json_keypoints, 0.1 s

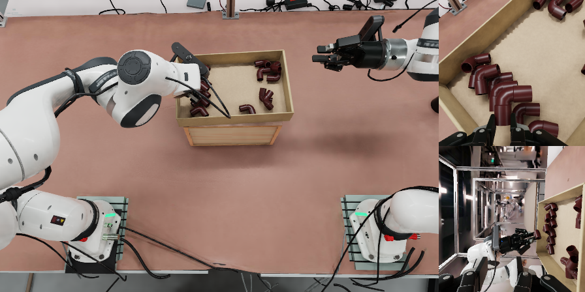R 439 -243 401, 3 100 1, 2 1 -100, 40. L 390 142 292, 38 -20 -90, -67 -74 -11, 22. Camera -55 34 1047, 32 2 -95, -1 -100 -2
{"right": {"points": [435.0, -363.3, 399.6, 438.3, -243.8, 431.4, 439.4, -242.9, 371.3]}, "left": {"points": [344.9, 166.6, 400.1, 376.3, 126.8, 289.3, 404.4, 157.9, 294.1]}}

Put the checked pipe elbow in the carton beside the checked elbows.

{"right": {"points": [428.3, -364.1, 403.7, 428.9, -244.0, 433.4, 428.9, -244.2, 373.0]}, "left": {"points": [341.8, 170.6, 397.0, 380.7, 138.8, 287.6, 394.3, 153.6, 290.0]}}
